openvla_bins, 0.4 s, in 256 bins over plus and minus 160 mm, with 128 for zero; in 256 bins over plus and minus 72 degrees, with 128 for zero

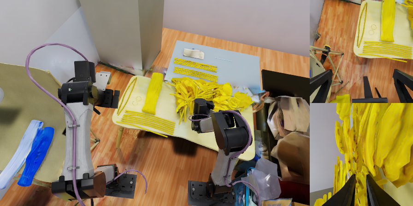R 317 3 993, 58 -42 70, -14 79 60, 15. L -200 -19 708, 5 3 100, 99 12 -6, 90. Camera 919, 2 -51 -86

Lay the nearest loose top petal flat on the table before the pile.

131 124 133 128 128 128 30 128 128 128 128 128 128 255
